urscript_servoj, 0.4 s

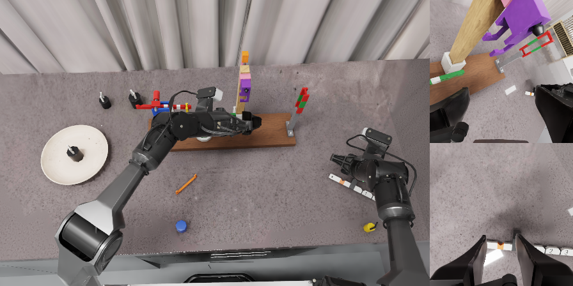R joints -11 74 -54 -5 47 16, 304 -379 86, 43 -19 -88, -44 -90 -2, 37. L joints -31 107 -101 -37 45 -1, 394 -71 180, 35 -72 -60, -41 -69 60, 89. Camera 2 9 852, 45 -1 -89, -3 -100 0
servoj([-0.1958, 1.2941, -0.9486, -0.0861, 0.8125, 0.2801]) # right
rq_move(159) # right
servoj([-0.5400, 1.8637, -1.7706, -0.6394, 0.7815, -0.0107]) # left
rq_move(26) # left

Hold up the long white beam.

servoj([-0.2396, 1.3236, -0.9229, -0.0930, 0.8613, 0.3091]) # right
